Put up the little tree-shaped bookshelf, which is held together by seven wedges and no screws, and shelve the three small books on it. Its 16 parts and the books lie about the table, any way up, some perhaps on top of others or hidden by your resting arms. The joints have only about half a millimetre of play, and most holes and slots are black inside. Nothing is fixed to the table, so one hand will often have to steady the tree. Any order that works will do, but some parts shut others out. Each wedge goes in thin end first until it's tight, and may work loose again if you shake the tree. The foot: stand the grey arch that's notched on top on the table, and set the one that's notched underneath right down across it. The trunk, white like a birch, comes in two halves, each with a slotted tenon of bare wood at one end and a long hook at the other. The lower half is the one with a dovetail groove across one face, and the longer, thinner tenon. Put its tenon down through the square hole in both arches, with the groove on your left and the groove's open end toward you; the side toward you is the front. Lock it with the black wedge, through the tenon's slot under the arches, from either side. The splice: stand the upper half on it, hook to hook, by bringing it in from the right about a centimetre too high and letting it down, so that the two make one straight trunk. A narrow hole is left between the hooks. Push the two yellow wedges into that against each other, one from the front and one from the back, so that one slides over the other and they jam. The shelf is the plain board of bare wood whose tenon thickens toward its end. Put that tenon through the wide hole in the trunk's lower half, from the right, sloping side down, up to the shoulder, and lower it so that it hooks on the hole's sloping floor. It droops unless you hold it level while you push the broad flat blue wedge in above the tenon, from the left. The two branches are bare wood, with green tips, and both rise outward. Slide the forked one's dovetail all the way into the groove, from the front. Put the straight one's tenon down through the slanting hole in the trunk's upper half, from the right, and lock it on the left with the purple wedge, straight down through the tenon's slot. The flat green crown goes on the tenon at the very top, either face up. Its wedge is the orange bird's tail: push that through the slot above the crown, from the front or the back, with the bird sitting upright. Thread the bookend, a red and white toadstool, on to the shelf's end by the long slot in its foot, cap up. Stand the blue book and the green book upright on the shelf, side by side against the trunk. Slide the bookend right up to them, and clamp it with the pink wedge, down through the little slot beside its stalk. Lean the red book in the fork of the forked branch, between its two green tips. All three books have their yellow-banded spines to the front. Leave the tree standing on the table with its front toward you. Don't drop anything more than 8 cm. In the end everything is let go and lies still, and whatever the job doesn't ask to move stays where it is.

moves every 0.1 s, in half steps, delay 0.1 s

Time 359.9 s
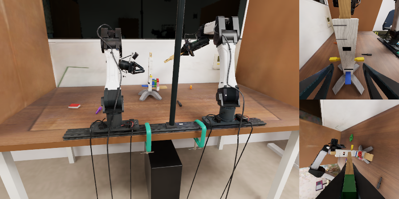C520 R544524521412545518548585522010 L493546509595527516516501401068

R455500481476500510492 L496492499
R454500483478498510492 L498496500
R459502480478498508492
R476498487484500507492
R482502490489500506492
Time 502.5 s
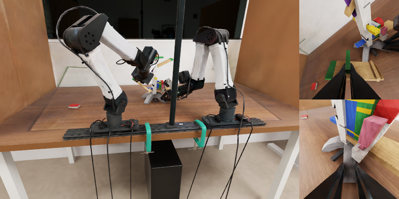C520 R521588488427550547554501584026 L491556475486552584586548484008

L514494492543466486493
L512496492543466486493
L498494491530472492493
L486494499521478498493
L482488509517484497493
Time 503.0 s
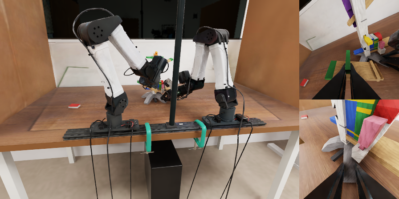C520 R521588488427550547554501584026 L496557475476532592591540509008

L488494512512488500493
L488500510509492504493
L488500512507492503493
L488500512507494505493
L490498510505494505493
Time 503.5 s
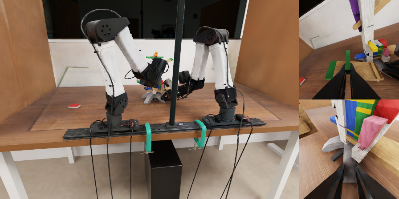C520 R521588488427550547554501584026 L495556479472525593592534518008

L491498504502496509493
L492496498501498506493
L494492499503498505493
L492492498
L493492497501498504493
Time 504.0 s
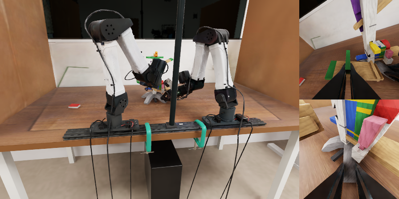C520 R521588488427550547554501584026 L495556480471524593592535520008

L494496497
L496494497
L498494498
L498494498
hold
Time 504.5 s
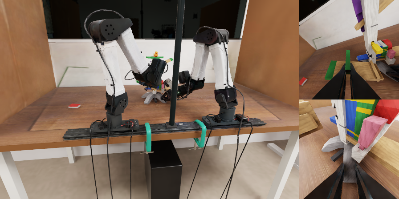C520 R521588488427550547554501584026 L494556480470523592591536521008

hold
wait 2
L500500508
L501500515
L500500520
L504500523498504500493
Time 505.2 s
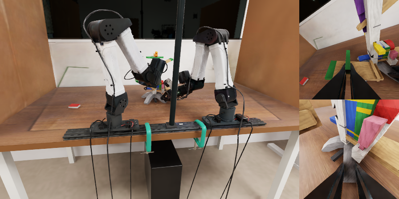C520 R521588488427550547554501584026 L493555480468522592590537522008

L510502522496506499493
L514500523496506497493
L517498528498506498493
L517496526499506496493
L518494522499506496493
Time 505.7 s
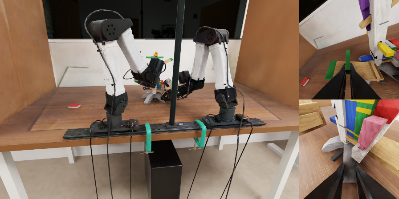C520 R521588488427550547554501584026 L491557482467524591590539522008

L519490518501506494493
L519492518501506496493
L517492516501504496493
L515492515501504496493
L512494511
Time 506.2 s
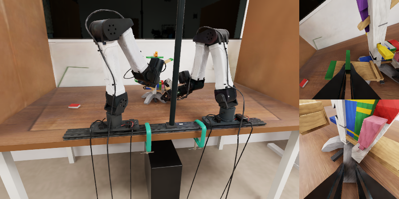C520 R521588488427550547554501584026 L492556484468524592590538521008

L507500505
L506500503
hold
hold
hold
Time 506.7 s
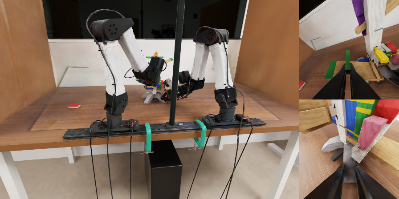C520 R521588488427550547554501584026 L493555485470524592591537520008

hold
L499502504
L497502506
L497500507
L498496508
L500496510
L500496510
